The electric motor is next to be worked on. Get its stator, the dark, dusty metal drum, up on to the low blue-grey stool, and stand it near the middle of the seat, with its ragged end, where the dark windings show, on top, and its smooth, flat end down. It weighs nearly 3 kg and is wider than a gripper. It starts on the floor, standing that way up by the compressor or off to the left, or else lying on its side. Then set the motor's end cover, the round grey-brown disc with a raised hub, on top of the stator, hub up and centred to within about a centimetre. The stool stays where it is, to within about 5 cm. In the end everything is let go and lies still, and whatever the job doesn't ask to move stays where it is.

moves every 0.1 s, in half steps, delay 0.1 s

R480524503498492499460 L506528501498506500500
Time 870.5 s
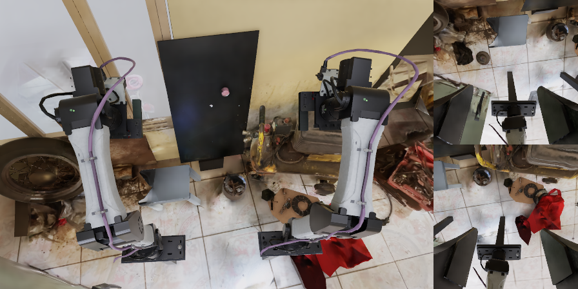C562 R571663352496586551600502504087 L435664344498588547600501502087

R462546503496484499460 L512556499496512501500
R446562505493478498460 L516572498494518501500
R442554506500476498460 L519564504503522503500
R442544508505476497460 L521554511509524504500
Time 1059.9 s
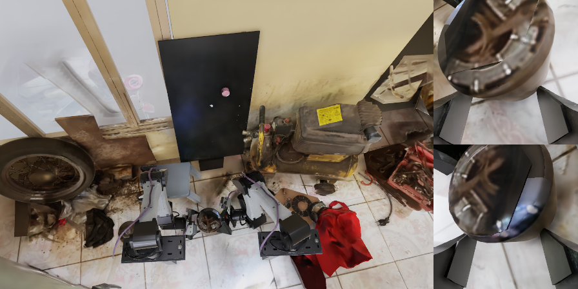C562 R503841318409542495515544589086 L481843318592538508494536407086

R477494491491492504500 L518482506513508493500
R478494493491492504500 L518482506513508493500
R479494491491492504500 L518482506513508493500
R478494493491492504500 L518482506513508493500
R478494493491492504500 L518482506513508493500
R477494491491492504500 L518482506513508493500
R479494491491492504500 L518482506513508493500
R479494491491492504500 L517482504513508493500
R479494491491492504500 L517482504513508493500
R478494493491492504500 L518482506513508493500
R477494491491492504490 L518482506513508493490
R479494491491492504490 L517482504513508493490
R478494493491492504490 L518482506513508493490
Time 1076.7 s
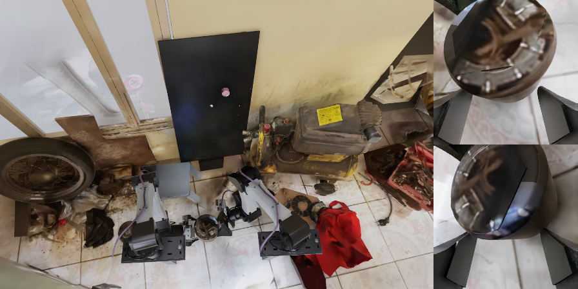C562 R501840313413542475499549587087 L479840309592537512505521402087

R488498495499498502500 L510492506514506499500
R486498493496496501500 L509490504512506497500
R484498492496494501500 L511488503511506495500
R482498492496492501500 L514486505513506495500
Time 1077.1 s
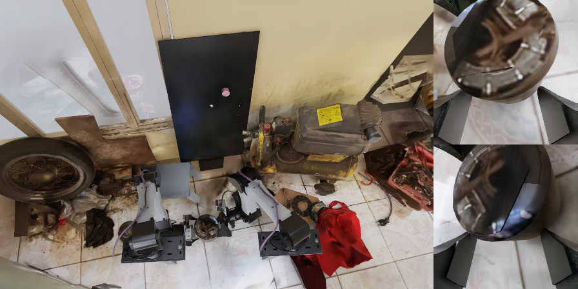C562 R501840312412541475499550587087 L479841309592538512503523403087

R479496491496492501500 L515484504515508494500
R479496489494492501500 L516484506517508494500
R479496489494492501492 L516484506517508492492
R479496489494492501492 L516484506517508492492
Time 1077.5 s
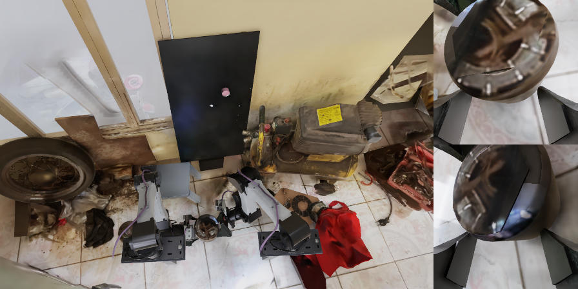C562 R501840312412541475499550587087 L479841309592539512503523403087

R479496489494492501492 L516484506517508492492
R479496489494492501490 L516484506517508492490
R479496489494492501490 L516484506517508492490
R479496489494492501490 L516484506517508492490
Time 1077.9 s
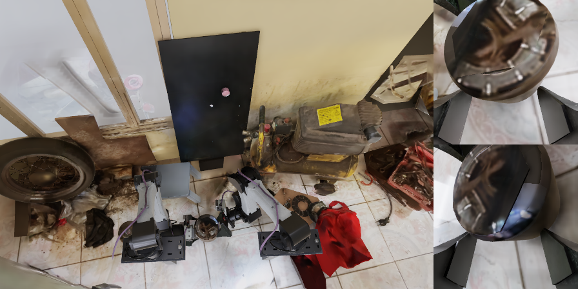C562 R501840312412541475499550587087 L479841309591539512503523403087

R479496489494492501490 L515484504517508492490
R479496489494492501490 L515484504517510492490
R479496489494492501490 L516484506517510492490
R479496489494492501490 L516484506517510492490
R479496489494492501490 L516484506517508492490
R479496489494492501490 L516484506517508492490
R479496489494492501490 L516484506517510492490
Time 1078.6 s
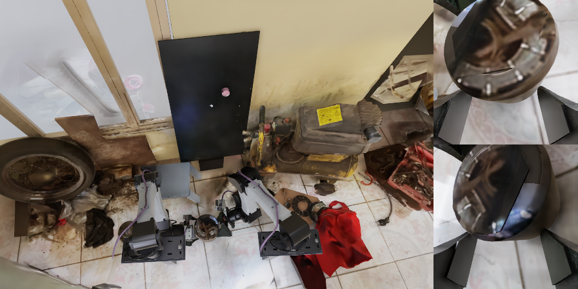C562 R501840312413542475499550587086 L479841309591539512503523403087

R479496489494492501490 L515484504517510492490
R477496489494492501490 L516484506517510492490
R477496489494492501490 L516484506516510490490
R479496489494492501490 L516484506517510492490
R479496489494492501490 L516484506517510492490
R464472503494490516490 L524470498505506480490
R452446516495488532490 L535456492494504468490
R450444516494488534490 L535454490492504467490
R450428506483480541490 L540432494487498454490
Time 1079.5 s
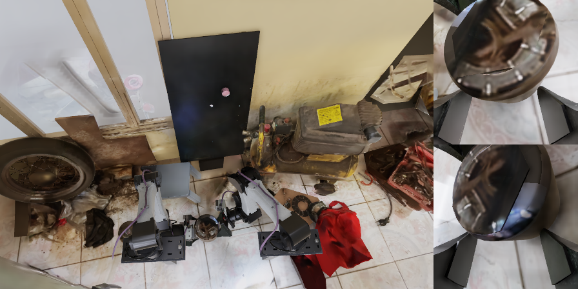C562 R501840312412541476500550587085 L479841309591539512503523403087

R450410496471472548490 L547412499479494439490
R457408500458474549490 L546400503467488432490
R462408503446476548490 L545388508455482426490
R500500500500500500490 L500500500500500500484
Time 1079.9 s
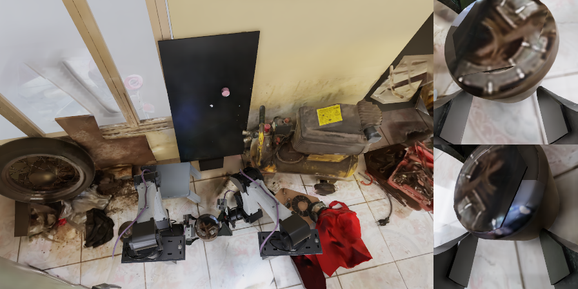C562 R501839313410536476499554584083 L479841310592537512504521402084

R500500500500500500490 L500500500500500500492
R486500493 L501508494504500501484
R471496491499496504484 L500516492504500501484
R473498492499496502492 L500516492504500501492
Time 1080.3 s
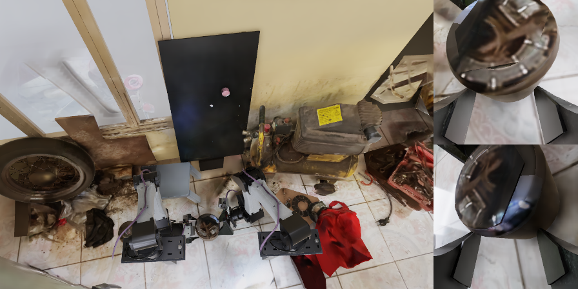C562 R502839313409536478501553585077 L479841310593536511505518402078

R474498494499494502484 L502514491504502499492
R474496494497492503492 L498510490506502499485
R474496494499492502492 L498510490506502499492
R474496494497492503492 L498510490506502499492
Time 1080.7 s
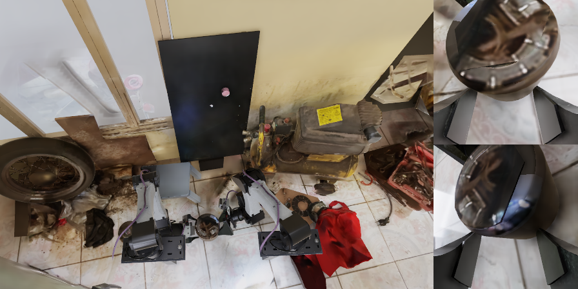C562 R502840313409536479501553585076 L479841310592537512506517402075

R474496494497492503490 L498506490508504498487
R474496496499492502490 L498506490508504498492
R476496495499492502514 L501504494504504501515
R476498495500490502512 L498500492504504501515
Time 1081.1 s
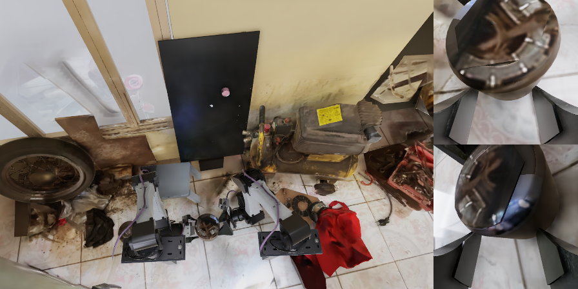C562 R502840313409536479502553585077 L479841310592537512506517402075

R478498495508488500510 L499496494504502499512
R492498494514486497500 L498492499501498498500
R499498494519484495500 L500486498499496496500
R500498498526482496500 L501482498499494494500
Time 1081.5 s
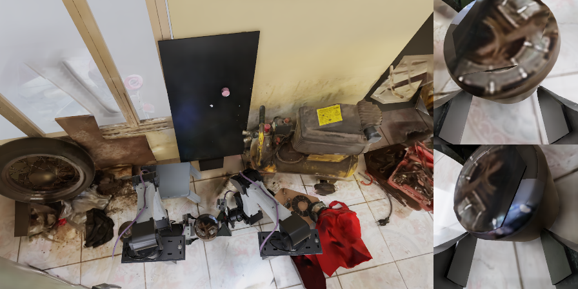C562 R500840313410537478499549587087 L479841310592537512505518402087

R500496500520484497500 L501482498499494494500
R498494500512488499500 L501482498499494494500
R498494500506492499500 L501484498497494495500
R498494500504494499500 L501484498497494495500
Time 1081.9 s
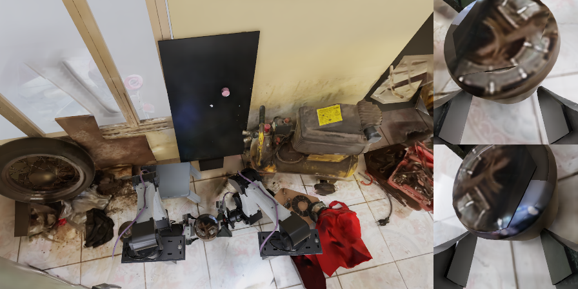C562 R500840312411540477495542590087 L479841310592537512505519402087

R498492500502494500500 L501484498497494495500
R498492500502494500500 L500484498497494495500
R498494500 L501484498497496495500
L502488500
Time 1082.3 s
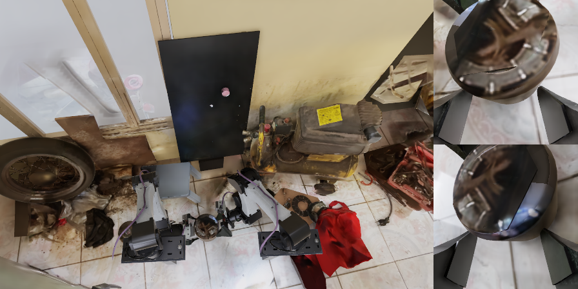C562 R500840313412540476494541591087 L479840309592536513507518402087

R503500495 L502492501
R504502493 L500494502
R504502493 L500494502
R504500493 L500494502
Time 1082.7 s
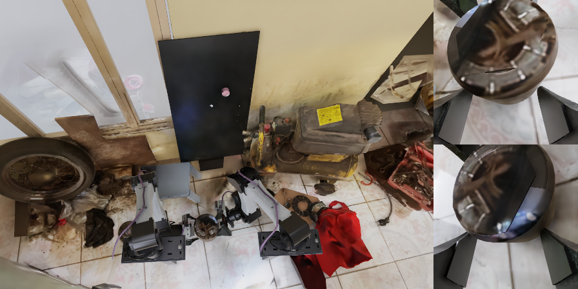C562 R500839313412540475493540591087 L479840309592536514508518402087

R502500493 L500494502
R503500495 L500494502
R503500495 L500494502
R503500495 L501494504
R503500495 L500496502
R503500495 L501498504
L499498504
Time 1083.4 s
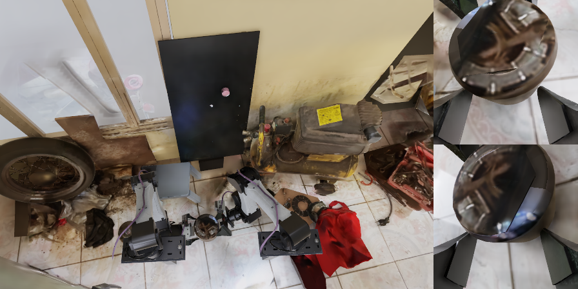C562 R500839313412540475493540591087 L479839309592535514508517402087

hold
hold
hold
L499502504
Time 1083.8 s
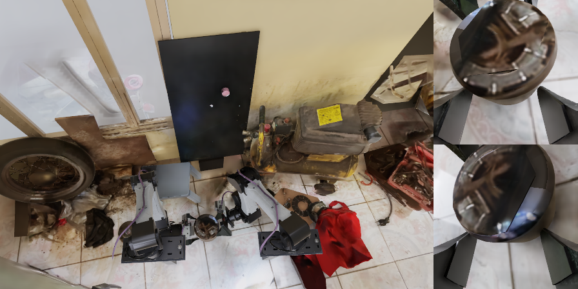C562 R500839313412540475493540591087 L479839309593535514508516402087

L499502504
L499502504
L499502504
R505500495500502498500 L499504502
R506500492499504496500 L496504499503504503500
R507500494499504496500 L496504499
R503502497 L495506503
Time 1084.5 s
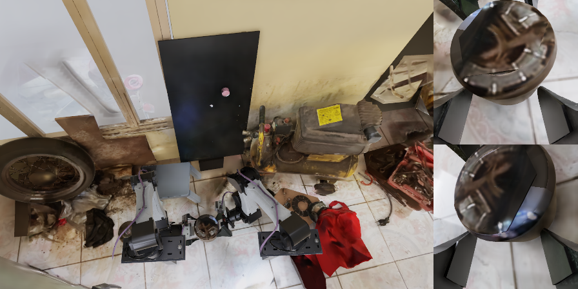C562 R500839312412540475493542591087 L479838308593534513508516402087

R500504502 L495508505
R499504504 L493508506
R501504504 L494508508503500505500
R501504504 L494508508
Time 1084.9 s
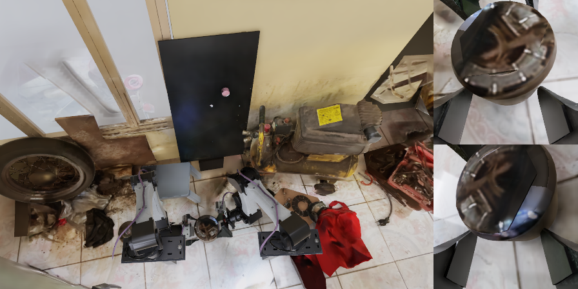C562 R501839312412540475494543590087 L479838308593534513507516402087

R499504506 L493508506
R499504506 L493508506
R499504506 L494508508
R499506506 L495508505
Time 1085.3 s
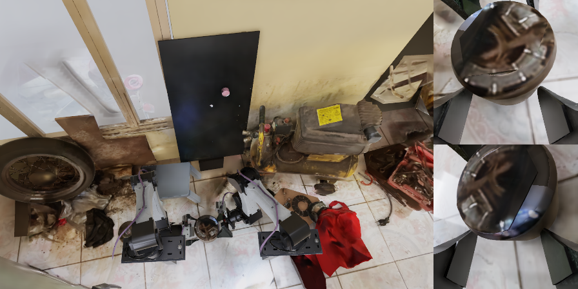C562 R501839311412541475494543590087 L479838308593534512507516402087

R499504506 L495508505
R499504506 L495506505
R499504506 L496506507
R499504506 L498506507
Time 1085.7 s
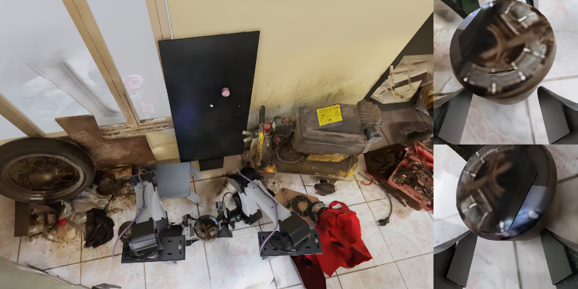C562 R501839311412541475494543590087 L479839308593535512507516402087

R499504506 L498504507
R501502504 L498502507
R499502504 L498502507
L499502506
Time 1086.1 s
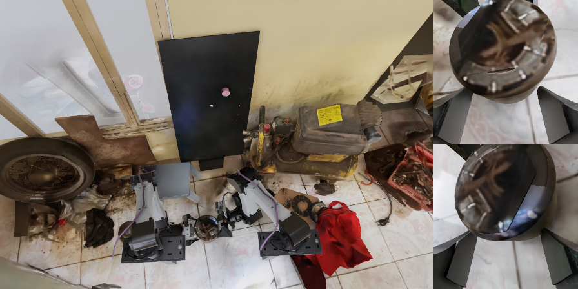C562 R501839312412542476495542591087 L479839308592536512507517402087

L499500504
hold
hold
hold
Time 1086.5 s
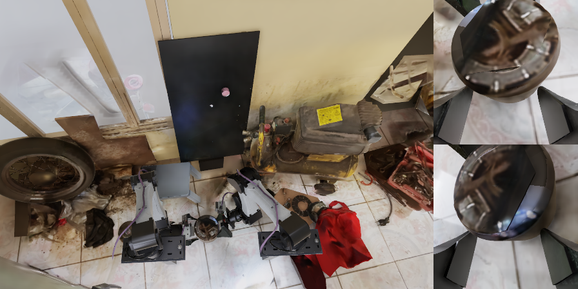C562 R500839312412542476495542591087 L479839309592536513507517402087

hold
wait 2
R498500499500502498500 L505500497500502500500
R492500500500506498500 L511498495
R489500497498504499500 L512496497504504499500
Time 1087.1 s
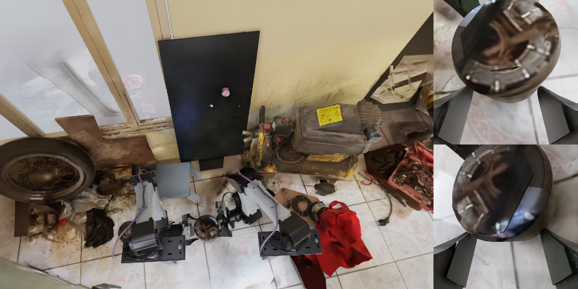C562 R500839312412542476496542591087 L479839309592537512507517402087

R486498495496502499500 L514494499507506496500
R486498493496498501500 L513490501509504494500
R485496489494496499500 L515488503510504491500
R484496485494496499500 L515488504512506491500
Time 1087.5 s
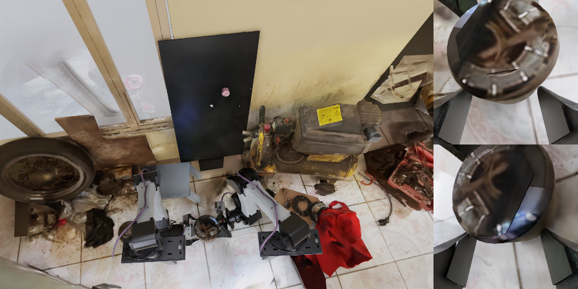C562 R500839312413543477497543590087 L479840309592538511505517402087

R482496484492496500500 L517486504512506491500
R482494486492494502489 L517486504512506491489
R482494486492494502488 L517486504512506491489
R482494486493494504489 L517486504512506491490
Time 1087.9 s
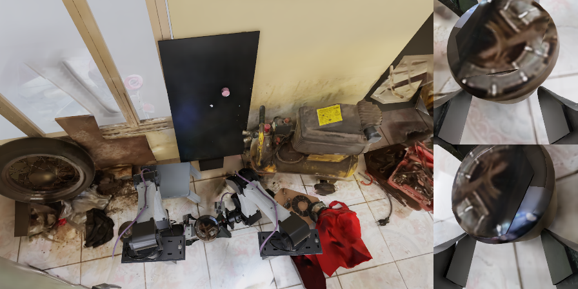C562 R500840311413544478498543590086 L479840309592538511505517402087

R482494486493494504491 L517486504512506489490
R482486486491492504494 L517486504512506489490
R483486488491492504495 L515486504512506489490
R482486486491494504495 L517486504512506489490
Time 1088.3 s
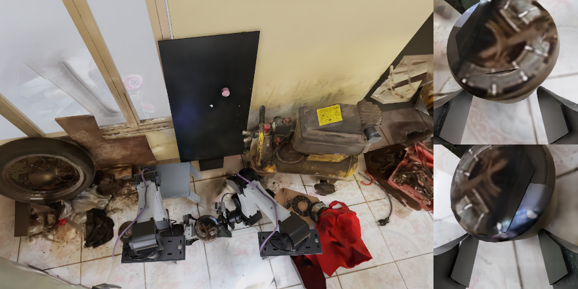C562 R501840311413545478499542591081 L479840309592539511505517402086

R482486486491494504495 L517486504512506489490
R482486486491492504505 L517486504512506489490
R483486488491492504500 L515486504512506489490
R482486486491492504500 L517486504512506489490
R482486486491494504500 L517486504512506489490
R482486486491494504500 L517486504512506489490
R483486488491492504500 L517486504512506489490
R483486488491492504500 L517486504512506489490
R482486486491492504500 L517486504512506489490
R482486486491492504500 L517486504512506489490
R482486486491492504500 L517486504512506489490
R483486488491492504500 L517486504512506489490
R482486486491492504500 L517486504512506489490
R482486486491492504500 L517486504512506489490
R469462499490488519500 L526474504506504476490
R456436513491482531500 L536462506501502463490
R450428516490480535500 L538460505500502459490
R444408516487472548500 L546436510497496443490
R500500500500500500500 L500500500500500500494
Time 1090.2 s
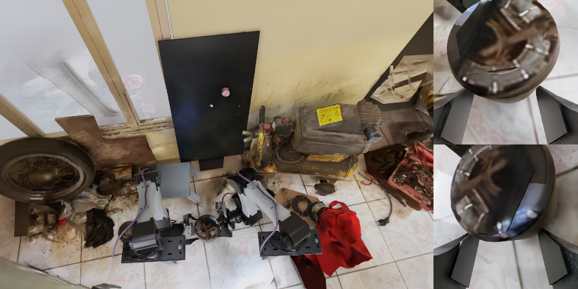C562 R501840312413545478499542591080 L479840309592538510505515401082

hold
R496498499
R494496501
R492496502
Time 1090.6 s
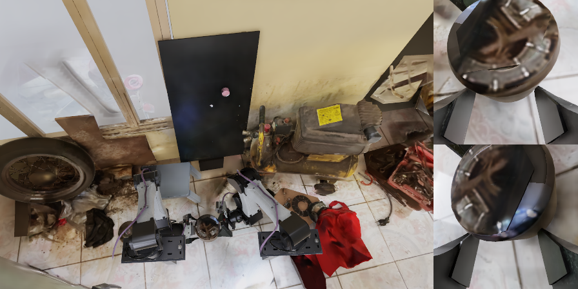C562 R502840312413544479499542591080 L479840309592537510505515401079

R493496504
R492496502
R492498502
R493496504
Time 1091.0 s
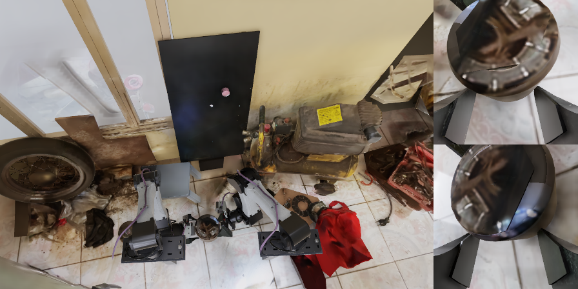C562 R502840312413544479499542591079 L479840309592538511505516401078

R497498505499498504514 L500498498495500497510
R501498504499500506508 L497496497491500496510
R505498503498500509506 L497496497486498493507
R512498499496500509500 L496496499482498494500
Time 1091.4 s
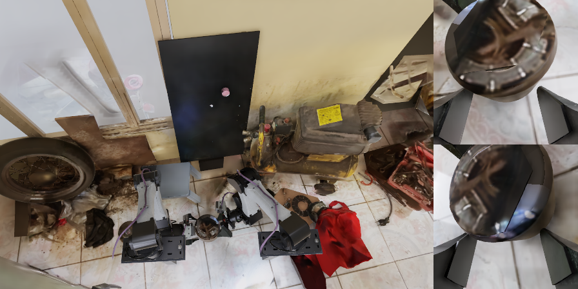C562 R501840313413544479499542591086 L479840308592538509504514401087

R511498495496498509500 L494494501484498494500
R511498495496500507500 L496494501488498495500
R510498491495498505500 L497494503493498496500
R508500492495500505500 L497494505493498498500
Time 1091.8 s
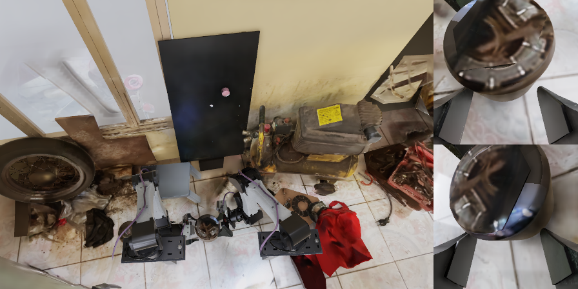C562 R502840313412542479498542591087 L479840308593537509505511401087

R508500492495500503500 L497496505493498498500
R510500491495500503500 L497496505493498498500
R508500492 L497496505495500497500
R508500490 L499496504
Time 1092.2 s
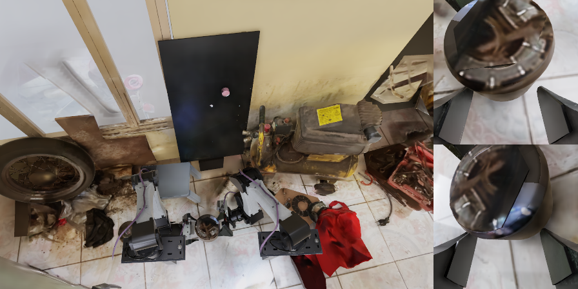C562 R502839314411541479498542591087 L479840308593536508505509401087

R505502488 L499498504
R505502488 L499498504
R502502491
R502502493
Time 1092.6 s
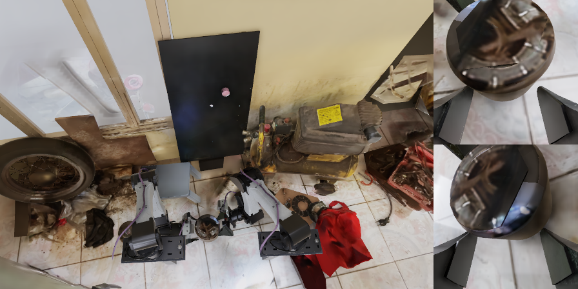C562 R502839314411540479497542591087 L479839308593536507505507400087

R502502493
R502502493
R503502495
R501500496
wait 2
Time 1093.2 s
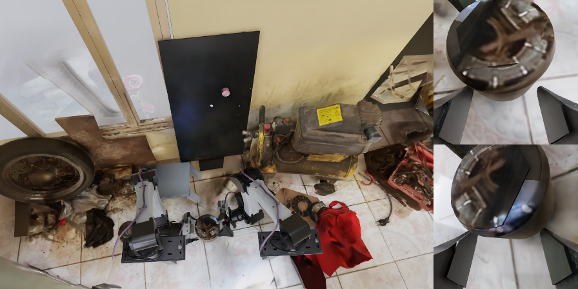C562 R502840313411540478497542591087 L479839308593536507505507400087

hold
R498500499 L503502503509498502500
R496500499 L505502503515498503500
R494500499 L507500502519498504500
R492500500 L511498493517500502500
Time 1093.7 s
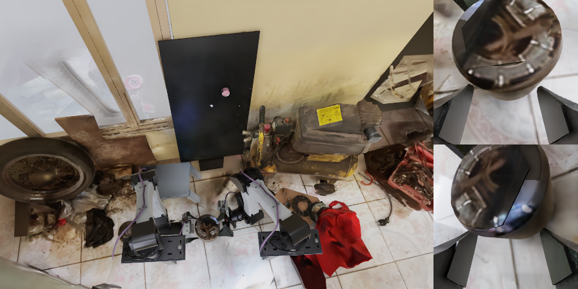C562 R502840313411540478497543590087 L478840311592537511506514401087

R492500502 L511498487511500502500
R494500501 L511500485
R495500505 L509500486
R495500505 L509500486
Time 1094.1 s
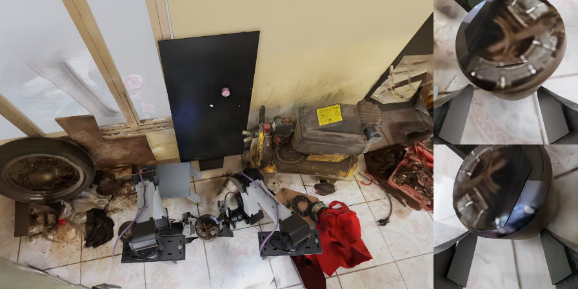C562 R502840312411540478497544590087 L479840311592538512506517402087

R495500505 L509500486
R495500505 L509500486
R496500507 L509500486
R496502507 L507500486
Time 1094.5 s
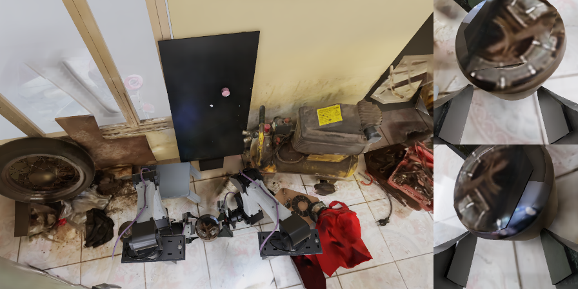C562 R502839312411540477497544590087 L479840311592538512506518402087

R498502507 L507500486
R499502506 L505500488
R499502506 L503500489
R499502504 L502498491
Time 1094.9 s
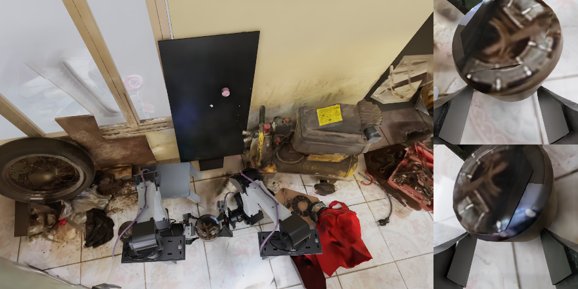C562 R501839312411540478497543590087 L479840310592537513506520402087

R499500504 L502498491
L502500493
L502500493
L501500494
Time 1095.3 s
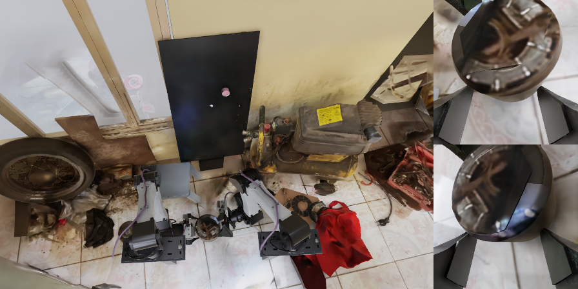C562 R501840313411540478497543590087 L480840310592537513506520402087

L501500494
L499500496
L499500496
L499500496
L499500496
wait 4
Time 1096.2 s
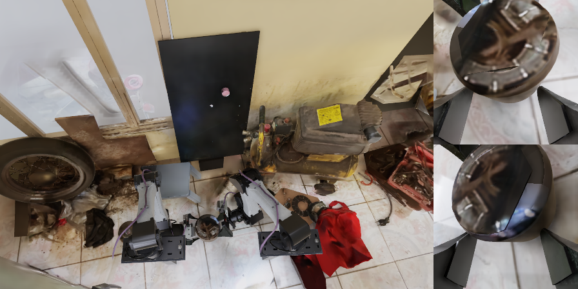C562 R501840313411540478497543590087 L480839309592536513506519402087

hold
hold
hold
hold
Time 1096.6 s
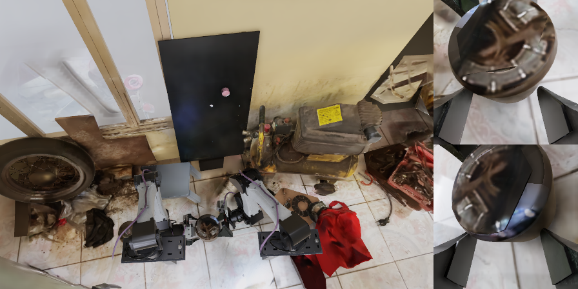C562 R501840313411540478497543590087 L480839309592536512506518402087

R496500501 L504500501
R494500501 L508500500502502500500
R489498498498498500500 L509498504506502499500
R486498495496496501500 L512496505507504496500
R484496492496494501500 L514492505509504496500
R483494488494492501500 L515490504509504494500
